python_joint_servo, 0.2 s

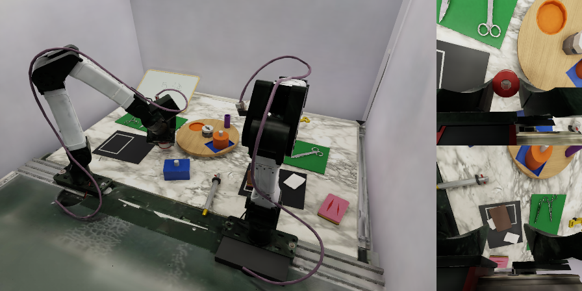R joints 0 75 57 -63 -34 -87, 240 -241 136, 14 55 -82, 99 -5 13, 88. L joints -46 88 41 -17 -36 -54, 271 144 41, 67 17 -73, 28 -96 4, 55. Camera -473 -370 673, 75 29 -59, 37 -93 0
right.servo_j([-0.002, 1.310, 0.998, -1.094, -0.588, -1.518])
right.gripper.move(0.088)
left.servo_j([-0.794, 1.537, 0.722, -0.292, -0.634, -0.935])
left.gripper.move(0.055)

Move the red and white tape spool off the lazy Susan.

right.servo_j([0.083, 1.396, 0.952, -1.061, -0.425, -1.618])
left.servo_j([-0.801, 1.606, 0.666, -0.226, -0.635, -0.933])
left.gripper.move(0.015)
